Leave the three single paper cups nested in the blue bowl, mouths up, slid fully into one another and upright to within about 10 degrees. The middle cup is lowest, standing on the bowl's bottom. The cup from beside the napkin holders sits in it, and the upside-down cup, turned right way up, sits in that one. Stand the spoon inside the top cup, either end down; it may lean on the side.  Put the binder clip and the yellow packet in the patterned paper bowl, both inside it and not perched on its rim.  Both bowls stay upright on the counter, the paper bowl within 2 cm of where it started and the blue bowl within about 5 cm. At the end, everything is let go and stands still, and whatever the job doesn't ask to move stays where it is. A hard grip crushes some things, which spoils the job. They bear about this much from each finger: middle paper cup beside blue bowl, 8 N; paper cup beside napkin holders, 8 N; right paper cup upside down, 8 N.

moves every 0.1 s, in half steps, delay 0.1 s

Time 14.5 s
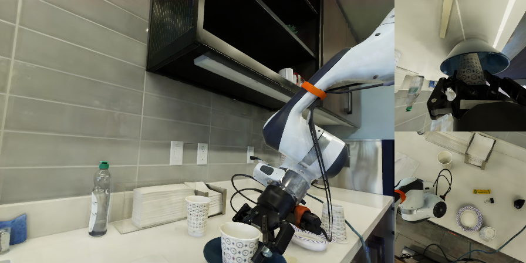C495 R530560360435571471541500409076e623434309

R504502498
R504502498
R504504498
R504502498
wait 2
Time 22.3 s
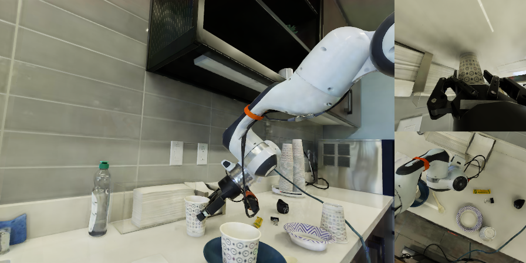C495 R508562422430571507490500400076e591456324

R502496500
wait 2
R502490498
R502482498
R502474498
R501468496
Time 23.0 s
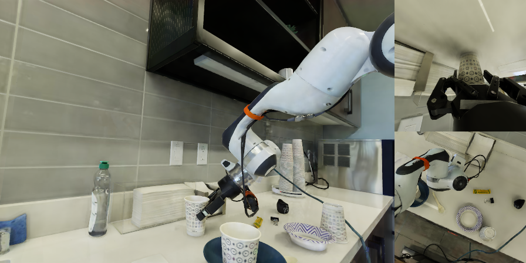C495 R508562422430571507490500401076e591456324

R505458495
R507452493
R509424491
R511398489
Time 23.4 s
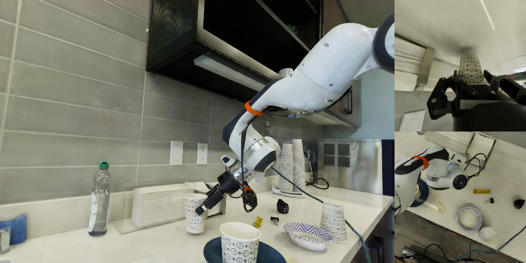C495 R507557423429570508489500401076e593454324

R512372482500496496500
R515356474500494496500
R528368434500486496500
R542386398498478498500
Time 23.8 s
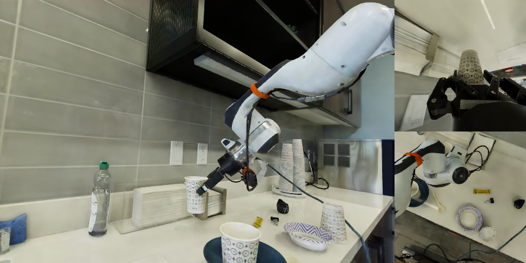C495 R507539424429570508490501401076e599448320

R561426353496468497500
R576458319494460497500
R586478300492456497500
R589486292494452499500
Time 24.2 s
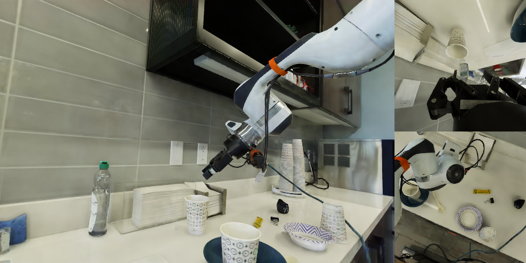C495 R511527411430571501501502400076e612439314

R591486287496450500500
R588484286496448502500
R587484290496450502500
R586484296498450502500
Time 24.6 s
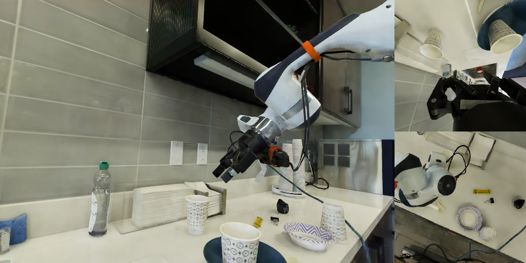C495 R519525389432572488518501402076e628433309

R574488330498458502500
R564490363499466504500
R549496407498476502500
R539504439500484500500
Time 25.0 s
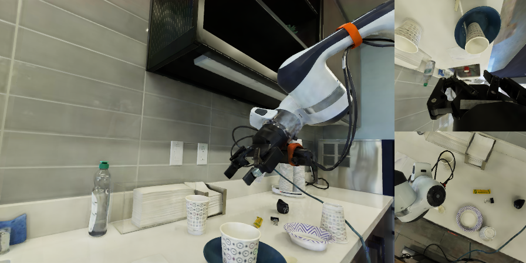C495 R527522366434571475536500407076e647431304

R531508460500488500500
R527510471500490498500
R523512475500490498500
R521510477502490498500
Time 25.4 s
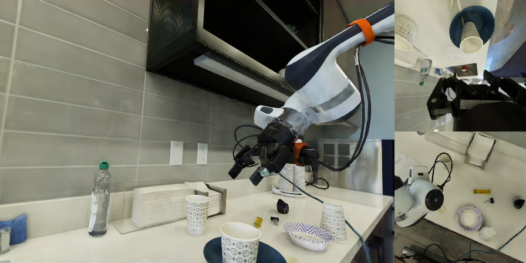C495 R529521362434570473538500407076e651431303

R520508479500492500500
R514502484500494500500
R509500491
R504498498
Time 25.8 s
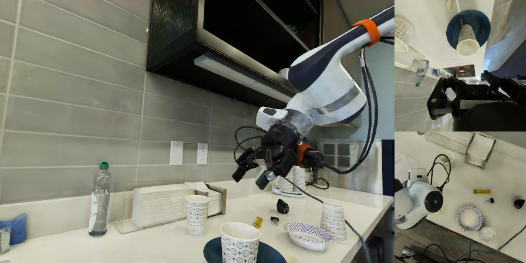C495 R531523360436571471541500409076e653431302

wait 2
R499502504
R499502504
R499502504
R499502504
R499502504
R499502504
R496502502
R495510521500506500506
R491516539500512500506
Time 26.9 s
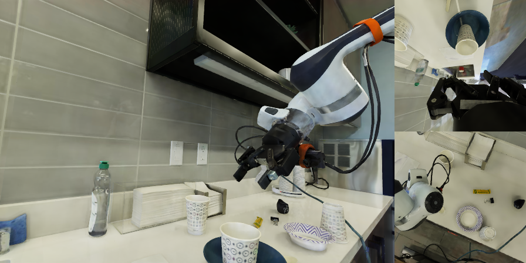C495 R532522359436571471541500409077e653431302

R481536589500528500505
R468550631500542500500
R456568667502554500500
R448580686502558500500
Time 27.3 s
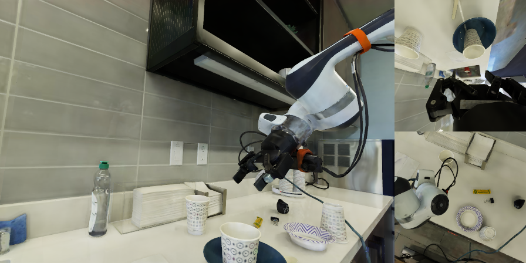C495 R532526370432570478529499404083e647431304

R445586694504560498500
R442588701503560496500
R444588698505560495500
R446586696505558495500
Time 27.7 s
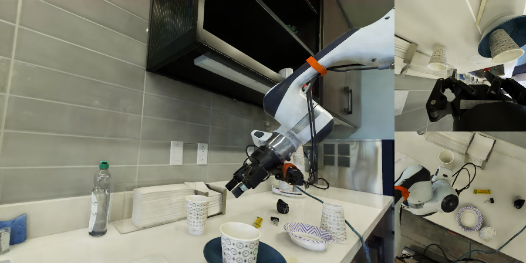C495 R527536396428570498500498400083e627433310

R453572661505548495500
R461558628504538498500
R468536581502526498500
R476518547500518500500
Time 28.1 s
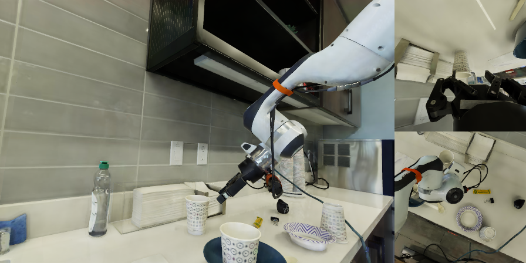C495 R523546417431571514480500402083e608441316

R481504527500514502500
R484498516500512504500
R487498512500510504500
R487500508498510502500
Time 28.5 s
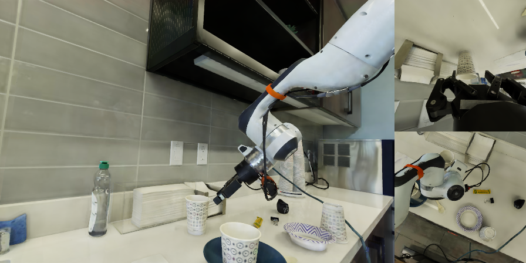C495 R522548420432572516477501403083e604443317

R491502505498506502500
R493502505
R497502504
hold
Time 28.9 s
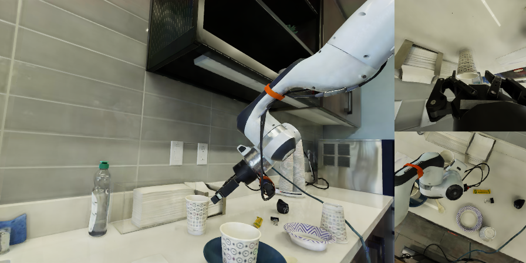C495 R520548421432571518474500403083e604443317

hold
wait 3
R494512499
R488524501
R476546505
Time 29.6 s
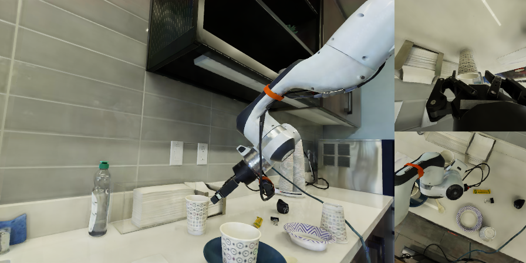C495 R520548421432571518473499404083e603444318

R467564510
R460570515
R456568520506496497500
R454548522506496497500
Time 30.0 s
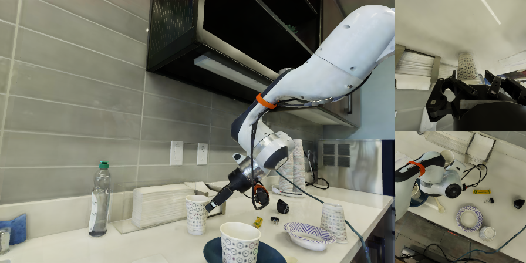C495 R516556422432571518472497404083e598448320

R454530522506496497500
R462512521506496499500
R468504518
R482500514
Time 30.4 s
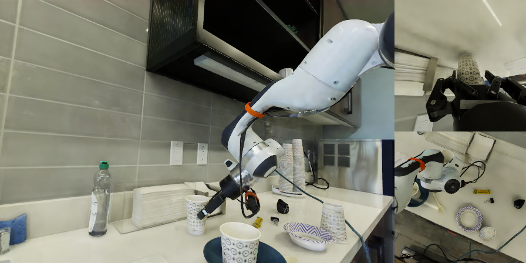C495 R509561423432571518473499404083e592454322

R491498509
R497498506
R499498504
R499498504
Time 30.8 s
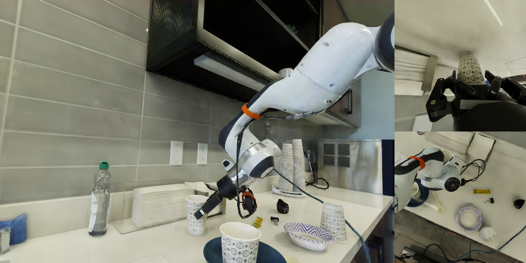C495 R508562424432571518474500404083e591455323

hold
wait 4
R500500500500500500494
R500500500500500500494
hold
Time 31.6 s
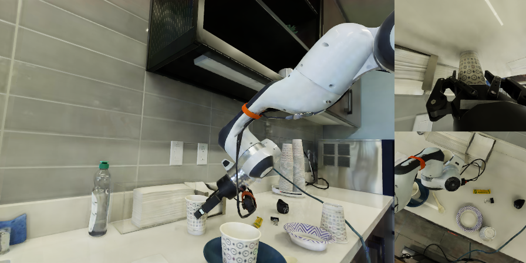C495 R508561425432571519474500404079e591455323

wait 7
R500494500
R500490500
R498482500
R498474498
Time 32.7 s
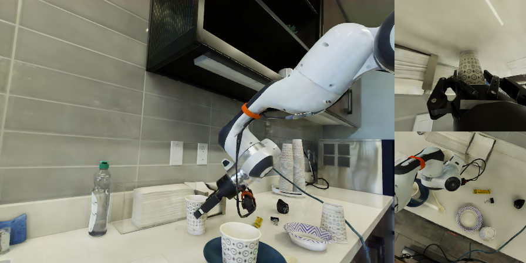C495 R507561425432571519473500404076e591455323

R500466498
R501458496
R505456491
R509456489
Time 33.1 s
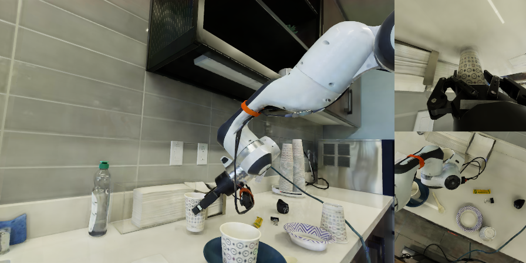C495 R506558426431570520473500404076e591455323

R511466489
R512476486
R512486486
R514492486
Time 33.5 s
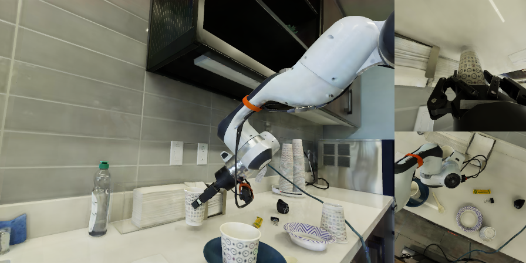C495 R505554427431570520472500404076e593453322

R514492486
R514492486
R512492484
R510494485
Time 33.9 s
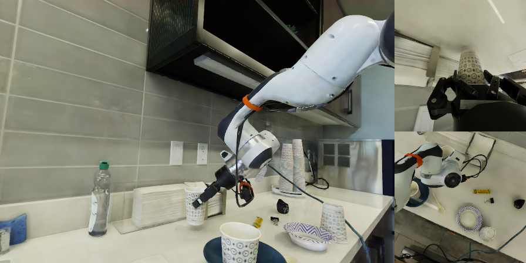C495 R506553427432570520473501404076e593453322

R506498485
R505500491
R503502496
hold
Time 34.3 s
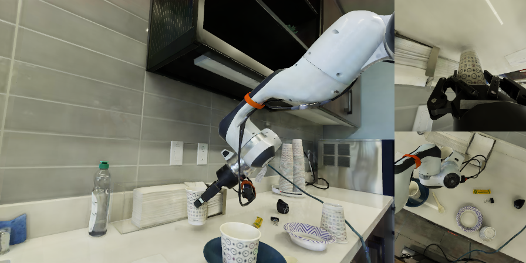C495 R507553425432571519473500404076e594451321

hold
hold
R496500502
R496500502
R496500502
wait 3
R496500502
R499500504
R499486504
R499472504
R498434502
R498400500
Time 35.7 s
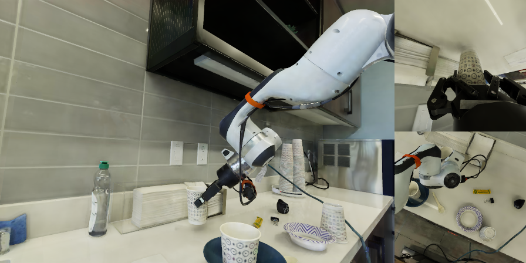C495 R507551425432571519474501403076e595451321

R505372473498490502500
R514360448498478502500
R533388395496452502500
R556422348496430500500
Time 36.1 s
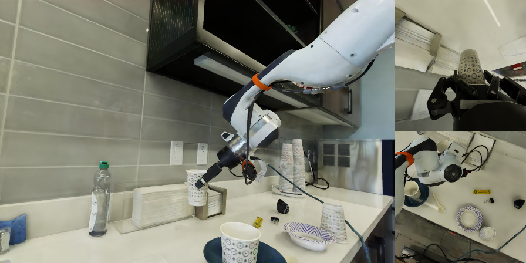C495 R507534423431571514482502402076e602445318

R572456314496414500500
R580472299498404502500
R581478294499400504500
R580478297501398506500
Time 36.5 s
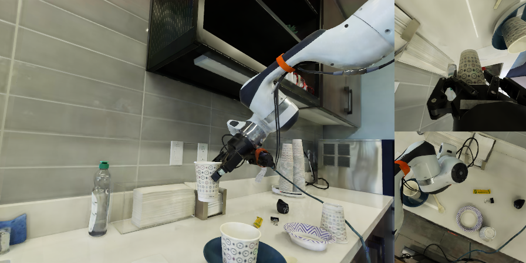C495 R515527399433572482524498403076e615437314

R573478306503400506500
R568478314503404508500
R550482353503424508500
R539486390503442506500
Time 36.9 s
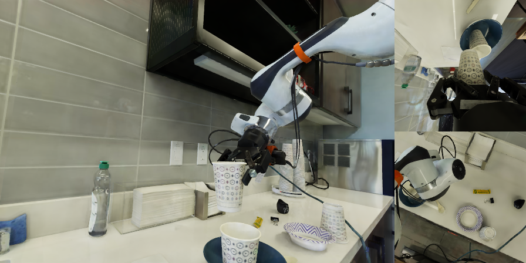C495 R526524371450571451568497427076e624434312

R522492437503466506500
R512496466503482506500
R504498485503492506500
R501498492503494506500
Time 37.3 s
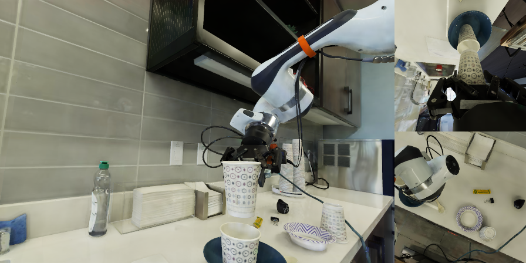C495 R530523361459571442580497440076e626433311

R501498494502496504500
R499496494
R499496494
R500498496
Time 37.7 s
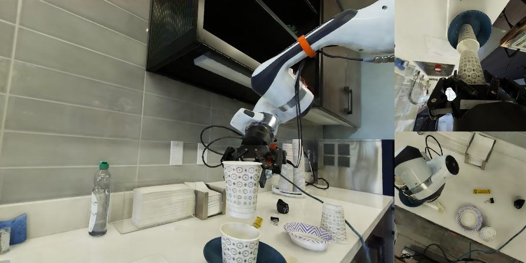C495 R530523360460571442581498442076e626433310

hold
hold
R499502504
R499502504
